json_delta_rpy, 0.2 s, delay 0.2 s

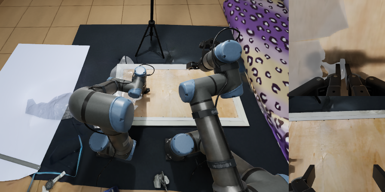R 369 -303 424, 47 0 -88, 0 -100 0, 88. L 397 19 40, 0 0 -100, 9 -100 0, 9. Camera -137 -40 1051, 46 3 -89, 4 -100 -1

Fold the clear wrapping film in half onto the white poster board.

{"left": {"grip": 0.00}}
